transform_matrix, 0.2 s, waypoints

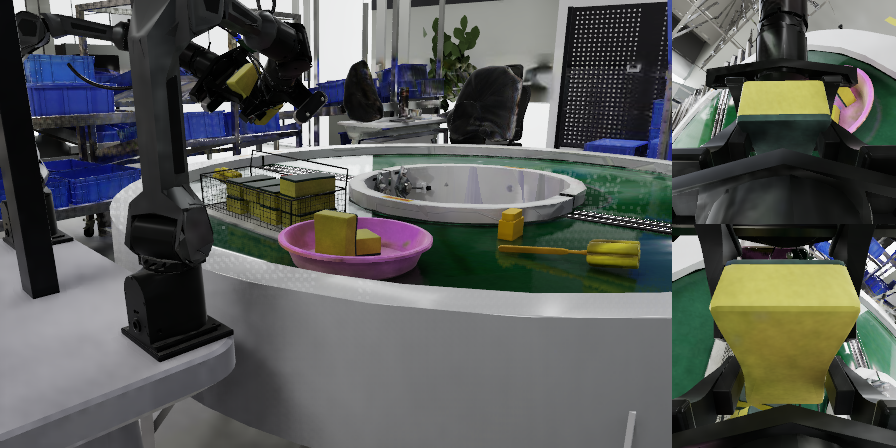R 352 -15 268, 31 84 -44, 80 1 60, 59. L 327 0 303, 27 -89 -36, -80 0 -60, 49. Camera -315 -960 327, 65 72 -25, 74 -67 0
right matrix: -0.509 0.801 0.314 0.352 0.537 0.012 0.843 -0.015 0.672 0.598 -0.437 0.268; gripper: 0.059
left matrix: -0.538 -0.799 0.270 0.327 -0.453 0.004 -0.891 0.000 0.711 -0.601 -0.364 0.303; gripper: 0.049

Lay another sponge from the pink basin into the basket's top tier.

right matrix: -0.511 0.802 0.309 0.346 0.535 0.016 0.845 -0.036 0.672 0.597 -0.437 0.278; gripper: 0.085
left matrix: -0.562 -0.780 0.275 0.328 -0.476 0.033 -0.879 0.001 0.677 -0.624 -0.390 0.299; gripper: 0.036
